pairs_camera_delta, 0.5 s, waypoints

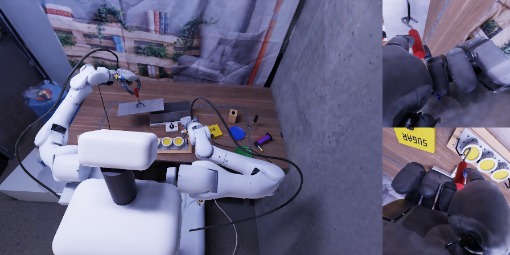R -41 23 1104, -7 54 84, -13 83 -54, 17, tips -46 -151 237, -44 -175 237, -19 -135 144, 4 -133 147, 21 -137 140. L -328 -209 1172, -7 55 83, 37 -76 54, 15, tips -77 155 214, -79 182 216, -35 142 114, -14 141 109, 7 145 107. Camera 1100, 0 -60 -80

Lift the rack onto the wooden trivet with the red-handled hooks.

R: position x=+0 y=+0 z=+0 grip=-9 thumb thumb_x=+0 thumb_y=+0 thumb_z=+0 index index_x=+0 index_y=-1 index_z=+0 | L: position x=+123 y=-19 z=+15 rotation rx=+0.5 ry=+0.7 rz=+0.1 grip=-6 thumb thumb_x=+0 thumb_y=+0 thumb_z=+0 index index_x=+0 index_y=+0 index_z=+0
